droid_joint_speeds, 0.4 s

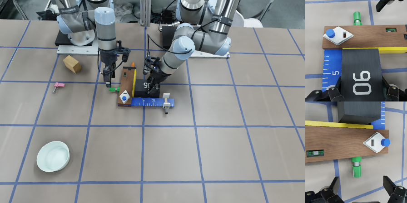R joints 107 -88 149 -174 -98 -71, 349 -161 59, 38 -2 -92, 92 -5 39, 87. L joints -106 -105 -131 -29 65 77, 366 17 44, -2 -42 -91, -100 5 0, 71. Camera 891 -2 803, -51 5 -86, 1 100 5

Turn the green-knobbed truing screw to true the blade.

[0.00, 0.00, 0.00, 0.00, 0.00, 0.00, 0.00, 0.00, -0.03, 0.00, 0.03, 0.00, 0.00, 0.65]
